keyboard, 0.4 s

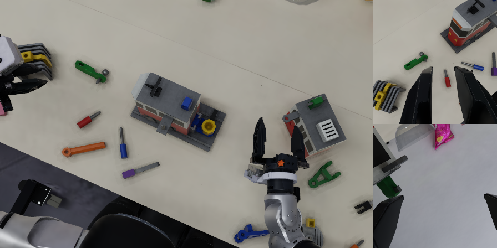R 183 785 195, 5 9 99, -88 -46 9, 82. L -267 691 266, 65 68 35, 47 0 -88, 22. Camera 946, 0 97 25, 100 0 0

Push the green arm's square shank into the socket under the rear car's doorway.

R> d34 r10 s2 e23 j19
